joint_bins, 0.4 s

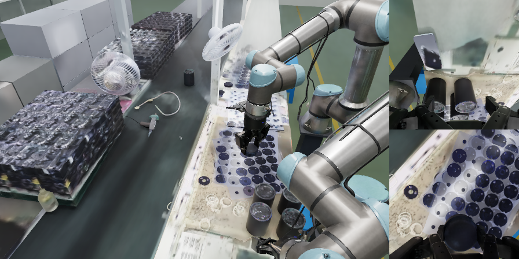R joints 130 -78 100 -111 -90 -93, 334 153 170, -1 0 -100, -73 -68 0, 56. L joints 130 -96 122 -94 -119 133, 236 507 161, 7 -59 -81, 100 6 4, 88. Camera 369 888 812, 19 -77 -61, -97 -24 0

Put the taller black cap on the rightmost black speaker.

156 150 106 126 128 132 133 128 128 128 128 128 128 255
